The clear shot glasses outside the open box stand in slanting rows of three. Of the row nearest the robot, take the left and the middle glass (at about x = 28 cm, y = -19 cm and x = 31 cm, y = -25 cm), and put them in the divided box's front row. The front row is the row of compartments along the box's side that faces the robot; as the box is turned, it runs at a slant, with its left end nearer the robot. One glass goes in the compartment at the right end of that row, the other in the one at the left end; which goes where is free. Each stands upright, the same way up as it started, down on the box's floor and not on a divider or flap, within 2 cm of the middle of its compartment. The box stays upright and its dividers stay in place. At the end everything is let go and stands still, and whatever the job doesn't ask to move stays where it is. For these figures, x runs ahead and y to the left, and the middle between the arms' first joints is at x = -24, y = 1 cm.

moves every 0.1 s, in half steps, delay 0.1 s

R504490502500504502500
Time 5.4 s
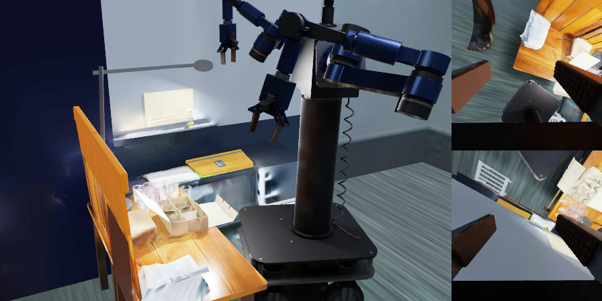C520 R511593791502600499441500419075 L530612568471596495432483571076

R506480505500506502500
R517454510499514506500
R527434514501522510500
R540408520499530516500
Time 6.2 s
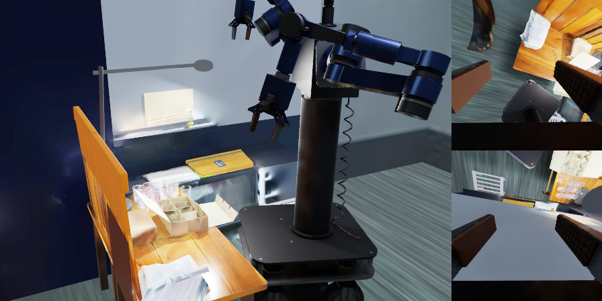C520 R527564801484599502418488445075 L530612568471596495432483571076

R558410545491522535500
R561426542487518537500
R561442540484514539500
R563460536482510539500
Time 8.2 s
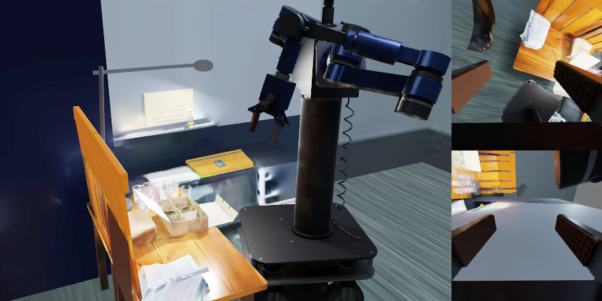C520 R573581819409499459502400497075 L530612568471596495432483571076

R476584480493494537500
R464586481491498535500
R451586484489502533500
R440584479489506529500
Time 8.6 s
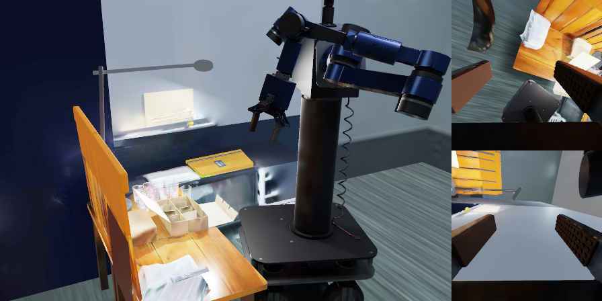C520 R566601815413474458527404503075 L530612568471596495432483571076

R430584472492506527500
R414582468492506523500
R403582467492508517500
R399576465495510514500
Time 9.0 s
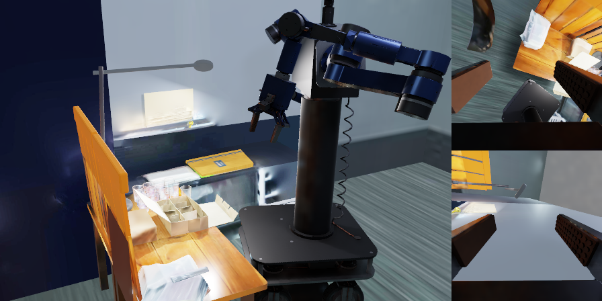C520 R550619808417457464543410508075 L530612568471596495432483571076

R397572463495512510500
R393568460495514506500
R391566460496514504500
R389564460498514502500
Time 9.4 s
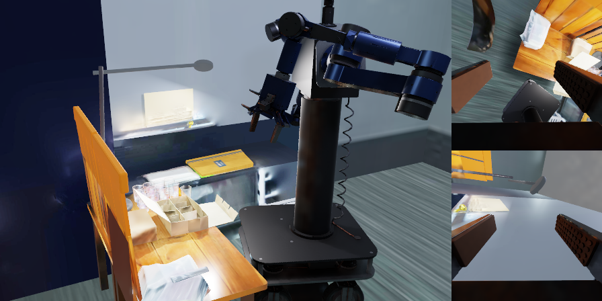C520 R528636800416452474548413506075 L530612568471596495432483571076

R389562460498514498500
R389560458501516494500
R389560458501516492500
R387558458501516490500
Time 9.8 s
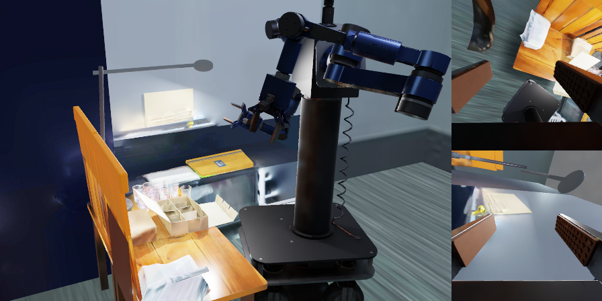C520 R504650791412455484545411502075 L530612568471596495432483571076

R387558458503518488500
R387558456503516486500
R387558456504516482500
R387558458504516480500
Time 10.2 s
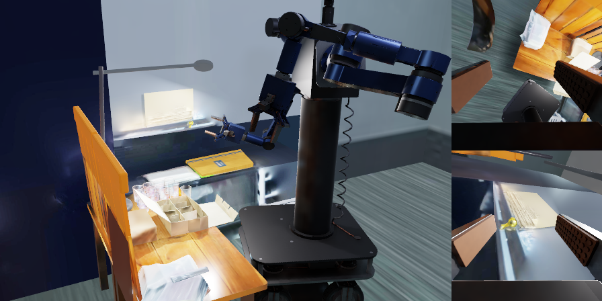C520 R480664781406466494534406495075 L530612568471596495432483571076

R387556458504516478500
R387558456504516474500
R387558456502516472500
R387558460501514468500
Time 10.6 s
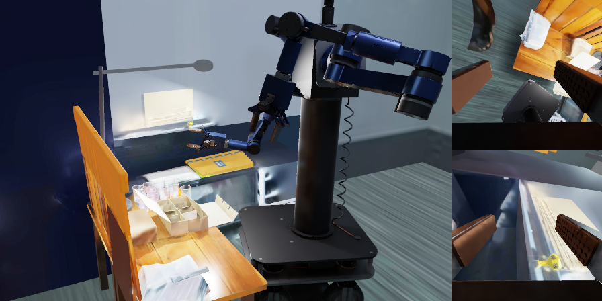C520 R456678772401485505514402489075 L530612568471596495432483571076

R389558460501514464500
R397552465499512462500
R403548467497510462500
R418542469495506461500
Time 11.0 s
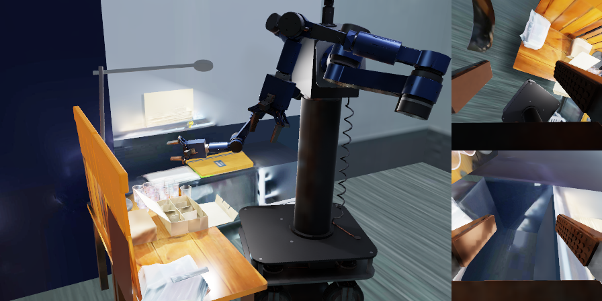C520 R434693763402515514483402489075 L530612568471596495432483571076

R433540464489504461500
R449530469489504461500
R460524470487502461500
R476516472485500461500
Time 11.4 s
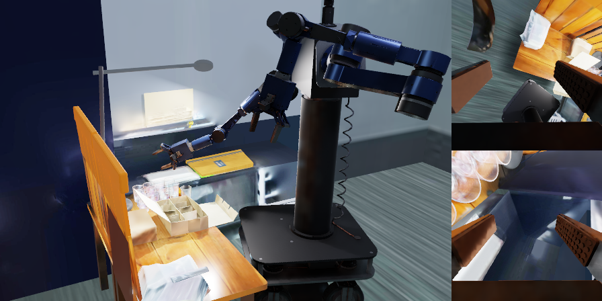C520 R422703754412546514453412496075 L530612568471596495432483571076

R487512471485498463500
R506510474483498462500
R524512474481498460500
R543510470477498460485
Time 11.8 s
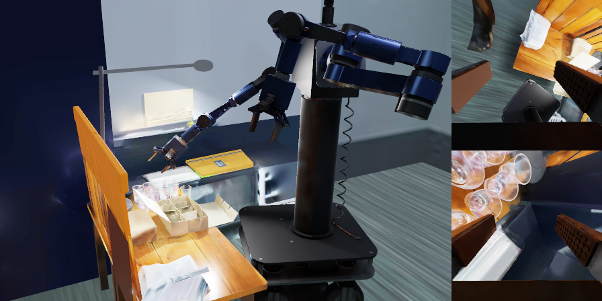C520 R423707748431572506428431505075 L530612568471596495432483571076

R555508465475498460485
R577510465472496459489
R595512466468494457500
R602500459463492461500
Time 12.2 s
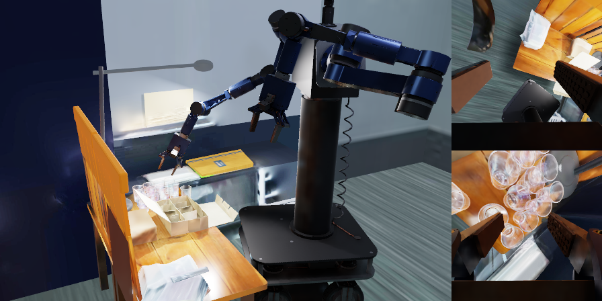C520 R439710739458590487409460514059 L530612568471596495432483571076

R605488451459488464500
R594492464466490471500
R578496479474492478500
R551498491483496486500
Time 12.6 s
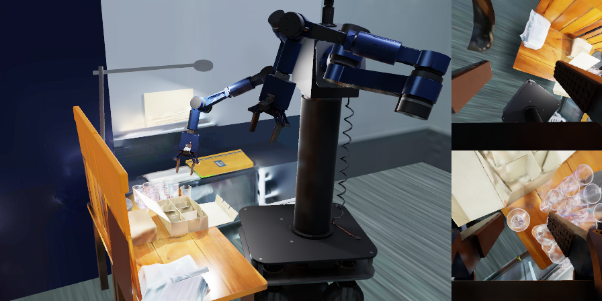C520 R461708729484591460401489513059 L530612568471596495432483571076

R528500499489498493500
R512500499494498497500
R500502504
R496500504
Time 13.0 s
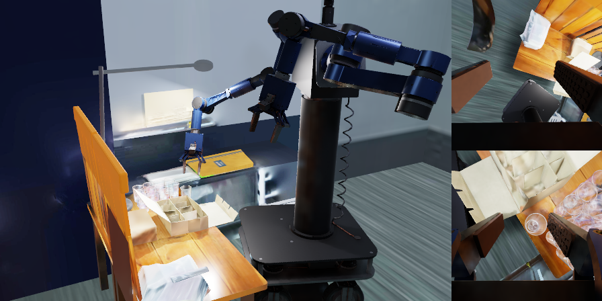C520 R467708728490588454401495512059 L530612568471596495432483571076

R496500504
R498502504
R498502504
hold
hold
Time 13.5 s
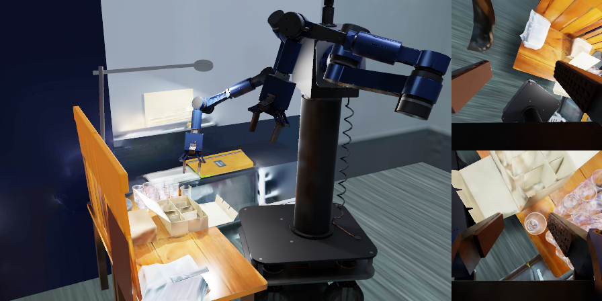C520 R467708728490588454401495512059 L530612568471596495432483571076

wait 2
R500508498500502500495
R498518498500506502495
R498536500500506502495
R500552500500502500489
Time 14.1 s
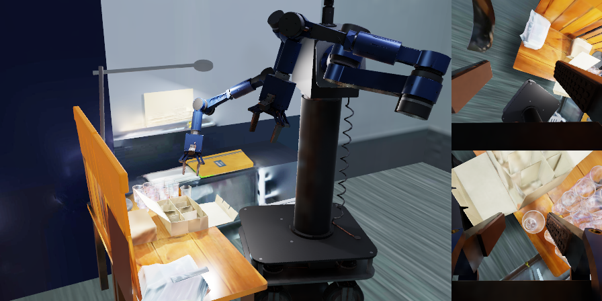C520 R466710728488588454401494514055 L530612568471596495432483571076

R500552500500500498489
R498548502500502498489
R498538502500502500489
R500528500500500500489
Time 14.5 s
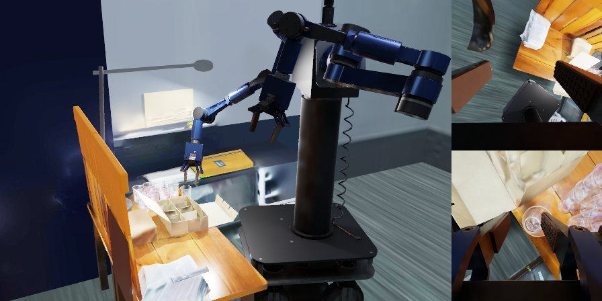C520 R466721728488588454401494515040 L530612568471596495432483571076

R500518498500500500489
R500512500500500500493
R500506500500500500489
R500502500500500500489
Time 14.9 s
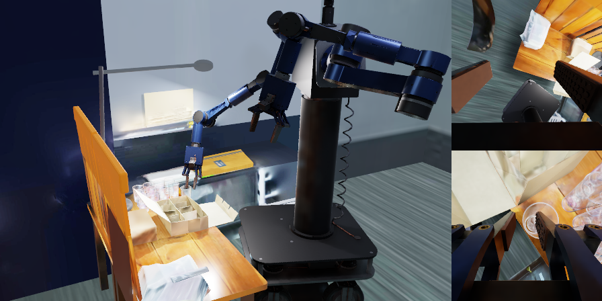C520 R466724727488588454401494515026 L530612568471596495432483571076

R500500500500500500489
R500500500500500500491
R500500500500500500492
R500500500500500500494
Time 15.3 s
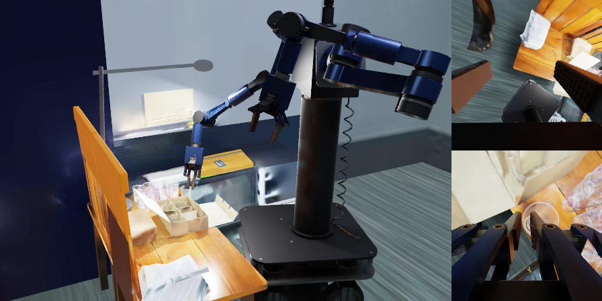C520 R466724727488588454401494515010 L530612568471596495432483571076

R500500500500500500495
R500500500500500500495
R500500500500500500495
hold
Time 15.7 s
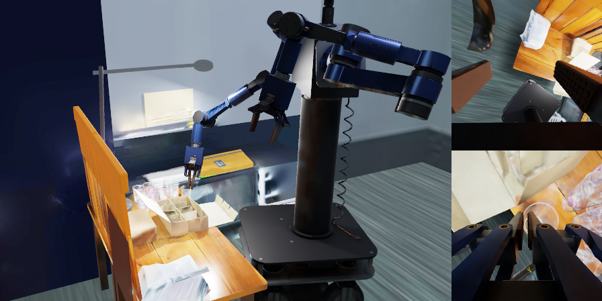C520 R466724727488588454401494515005 L530612568471596495432483571076

R500500500500500500505
R500490500
R500482500500498498500
R500462498500494498500
R498444496500494500500
R499432484500492502500
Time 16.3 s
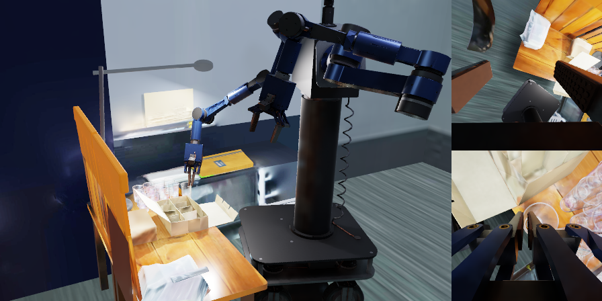C520 R466719728490588454401495513005 L530612568471596495432483571076

R504426472500488502500
R509438447500486500500
R512454429500484500500
R516478407500482500500
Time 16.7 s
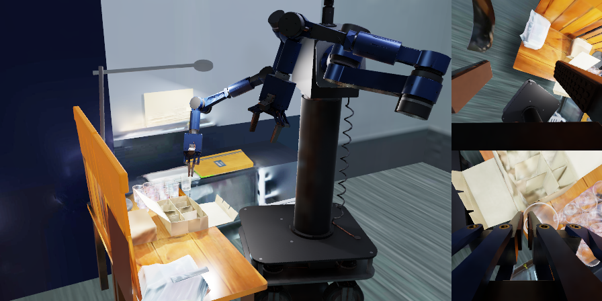C520 R467706722493589454400494504005 L530612568471596495432483571076

R519494395500482500500
R522498390498482500500
R522500390498482500500
R522502390500486500500
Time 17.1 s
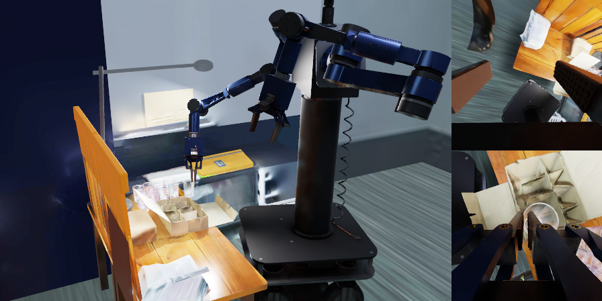C520 R472705700500588453401495491005 L530612568471596495432483571076

R520500389500492502500
R520500391
R521500395500502500500
R517498423500506500500
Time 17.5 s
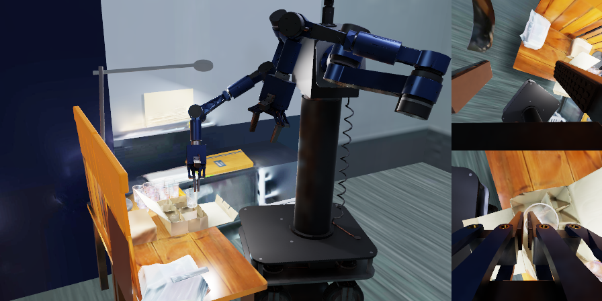C520 R476705677501588453401495487005 L530612568471596495432483571076

R510498451500508500500
R504500476
R501500492
hold
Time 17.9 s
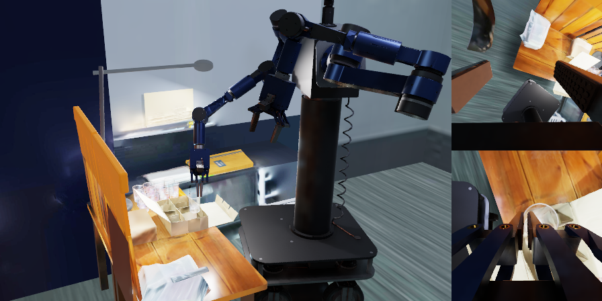C520 R479705667500588453401495491005 L530612568471596495432483571076

hold
hold
R502506500498504500500
R502514498498508502500
R502534496500512500500
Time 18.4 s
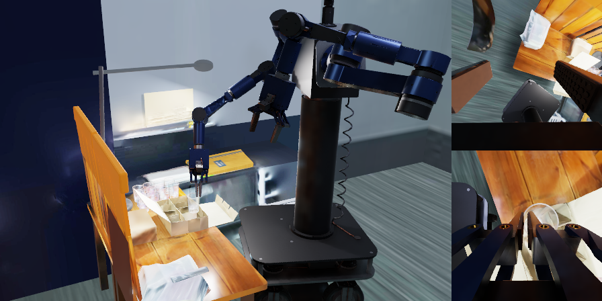C520 R478705667498588453400494493005 L530612568471596495432483571076

R504550496500514500500
R502556500500512500500
R504558498500512498500
R500546500500514500500
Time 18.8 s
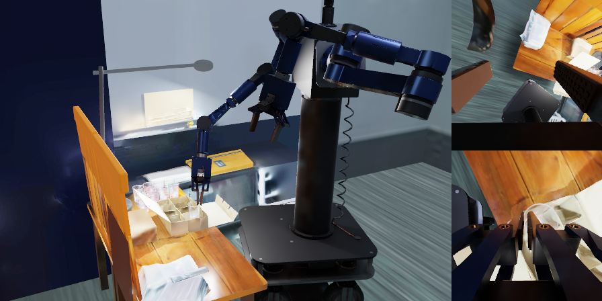C520 R478715665493588453400494503005 L530612568471596495432483571076

R500536502500516500500
R502526498500516500500
R504518496500516500500
R502510496500514500500
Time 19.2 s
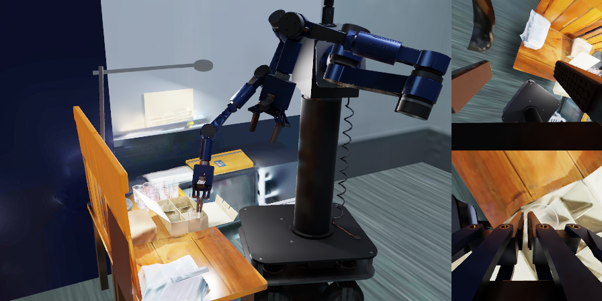C520 R477722665487588454401494515005 L530612568471596495432483571076

R502506496500510500500
hold
hold
hold
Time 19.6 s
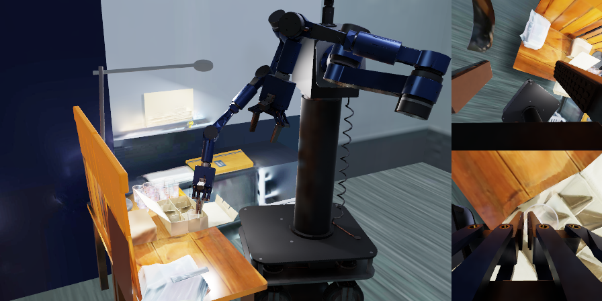C520 R477723665484588455403493521005 L530612568471596495432483571076

hold
R500500502500502498522
R500498500500502498522
R500490500500500498517
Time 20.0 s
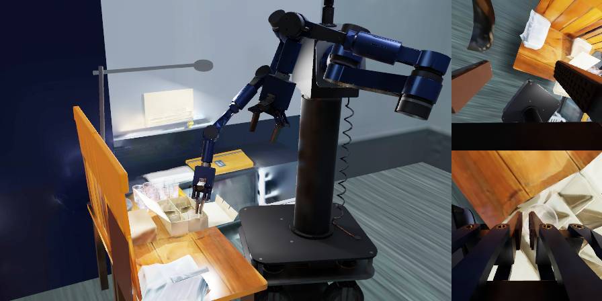C520 R477723665484588455403494522015 L530612568471596495432483571076

R500484502500496498500
R495472514502490500500
R492462525502486500500
R483462551502486500500
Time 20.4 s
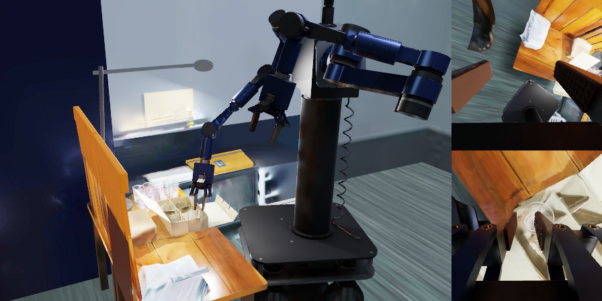C520 R478720668488589455401495516025 L530612568471596495432483571076

R473466578502486500500
R465478595502496498500
R462486605504504498500
R462496611506510499500
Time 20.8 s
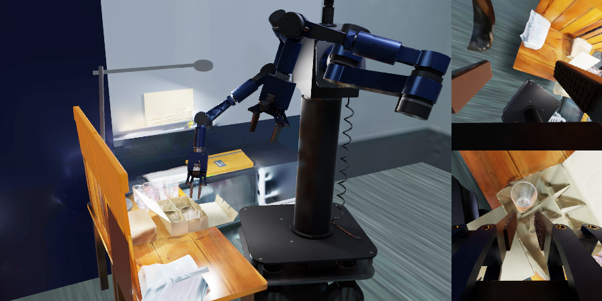C520 R472713684491589456401495508025 L530612568471596495432483571076

R458502613504518498500
R460506613504524498500
R460506613506526499500
R460504611504526498500
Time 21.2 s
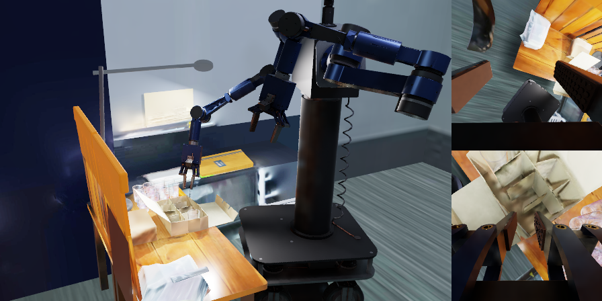C520 R463714707486591460402494521025 L530612568471596495432483571076

R458504613504528498500
R460506611504528498500
R462504605504528498500
R473504576504526498500
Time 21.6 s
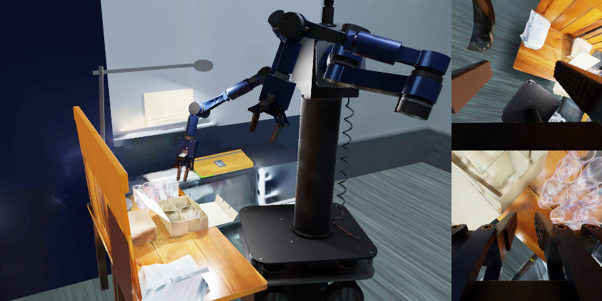C520 R455715730480592467408494540025 L530612568471596495432483571076

R482502547502522498500
R492500519500512498500
R497500506
hold
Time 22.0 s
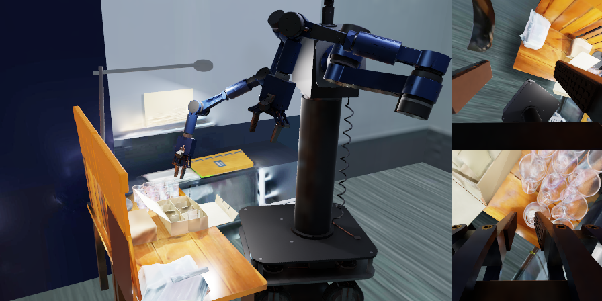C520 R452715738477593470414495551025 L530612568471596495432483571076

hold
hold
hold
R500508496
R497516494
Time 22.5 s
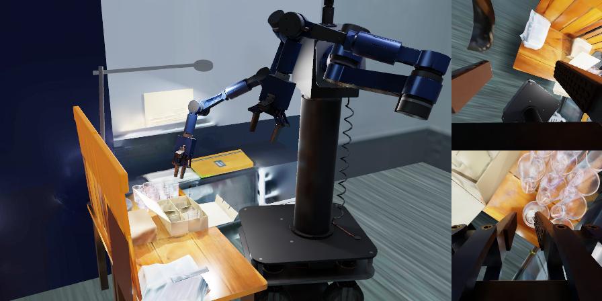C520 R451715739477593470414495551025 L530612568471596495432483571076

R497528492
R495534490
R497532492
R496526496
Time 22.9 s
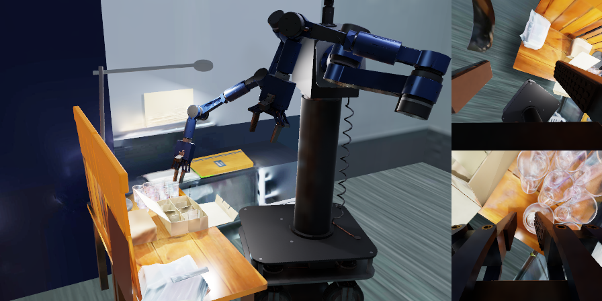C520 R450721736477593470414495551025 L530612568471596495432483571076

R498518500
R500512500
R500506500500500502495
R500502500500500502495
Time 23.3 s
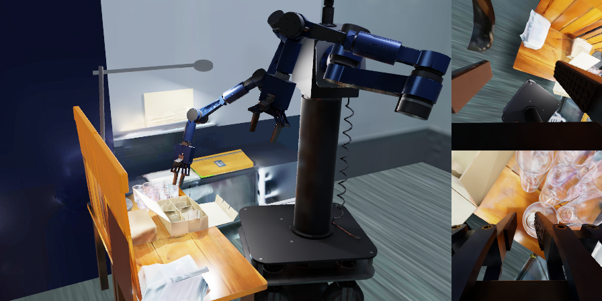C520 R450724736477593470414495551024 L530612568471596495432483571076

R502500500500500500495
R500500500500500500489
R500500500500500500495
R500500500500500500492
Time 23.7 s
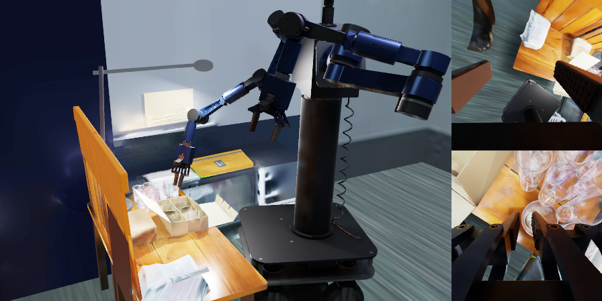C520 R450724737476593471414494552014 L530612568471596495432483571076

R500500500500500500494
R500500500500500500495
R500500500500500500495
R500500500500500500495
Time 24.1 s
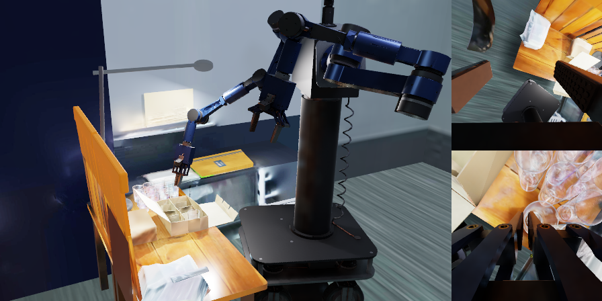C520 R450724737476593471414494552006 L530612568471596495432483571076

R500500500500500500495
R500492500500498500505
R500482500500496500500
R500462498500494500500
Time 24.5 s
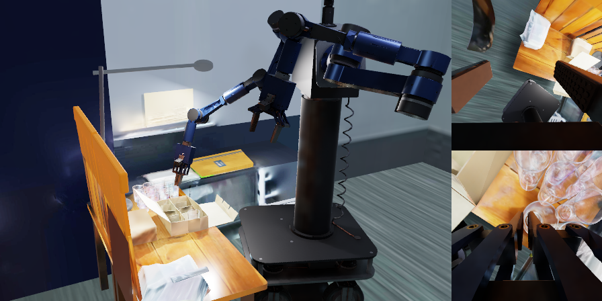C520 R450724737476593471414494551006 L530612568471596495432483571076

R500446496500492500500
R503432484500488500500
R506426476500484500500
R512440453500482500500
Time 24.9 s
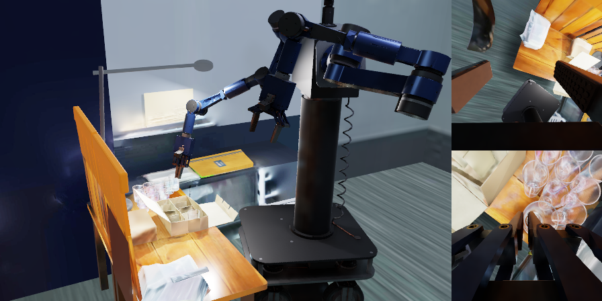C520 R451712736479593469410495544006 L530612568471596495432483571076

R516456433500482502500
R524478412500482502500
R531496396500482500500
R529502398500482500500
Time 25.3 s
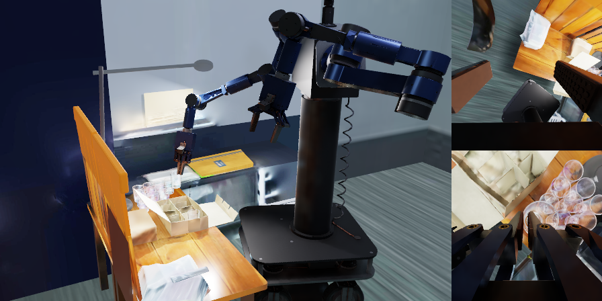C520 R455705721483593467405494532006 L530612568471596495432483571076

R529502402500482500500
R520500430500484500500
R512500453498488500500
R506500478498494500500
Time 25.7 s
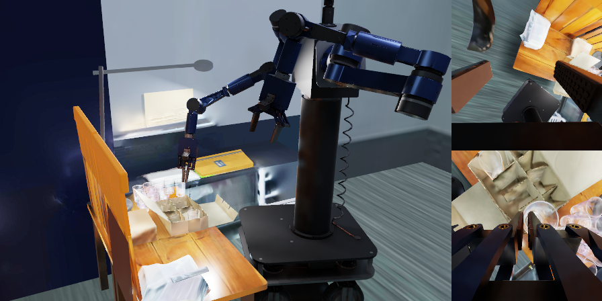C520 R461705703488593465402495520006 L530612568471596495432483571076

hold
hold
hold
R502508498
R502516498502500500500
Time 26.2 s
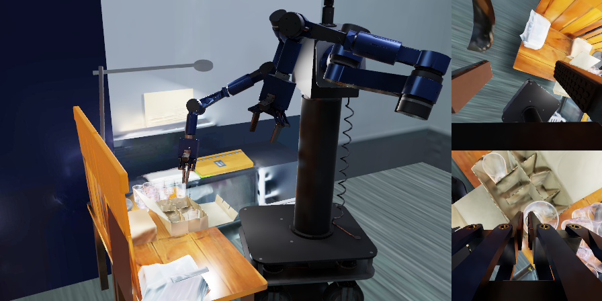C520 R462705702488593464402495519006 L530612568471596495432483571076

R504534498
R504548498
R504556502
R502556502
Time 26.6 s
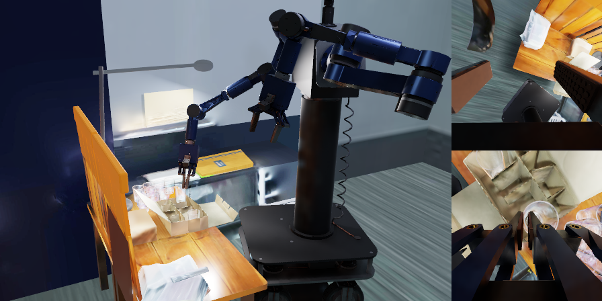C520 R462713701488593465402494518006 L530612568471596495432483571076

R502546504
R500536504
R500526502
R500518502
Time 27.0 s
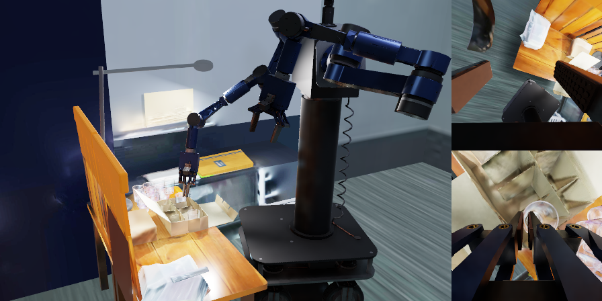C520 R462721700488593464402494518006 L530612568471596495432483571076

R500510502
R500506502
hold
hold
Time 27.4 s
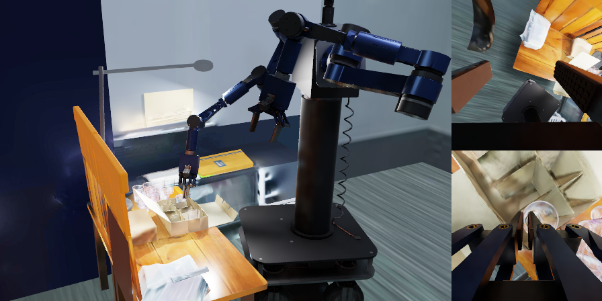C520 R462723701488593464402494518006 L530612568471596495432483571076

hold
hold
R500500500500500500521
R502498500498502498521
R500492500498502498516
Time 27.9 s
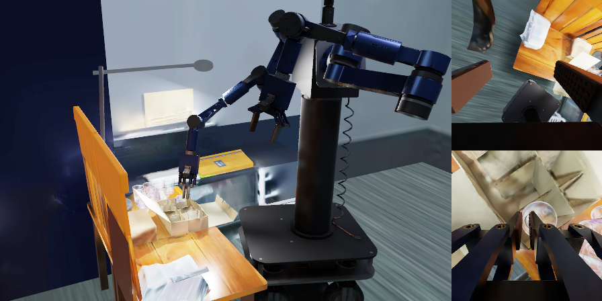C520 R462723701488593464402494518015 L530612568471596495432483571076

R498488500
R500468498
R502450498
R500438496
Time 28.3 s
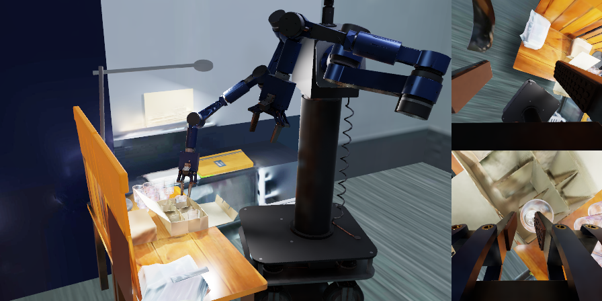C520 R462719702488593465402495520024 L530612568471596495432483571076

R500434496
R498448496
R500466496
R500484498
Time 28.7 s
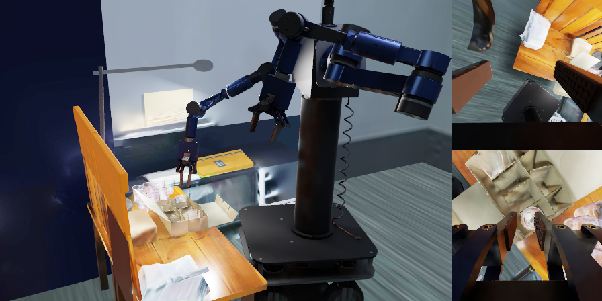C520 R461708702488593465402495520024 L530612568471596495432483571076

R500494498
hold
hold
hold
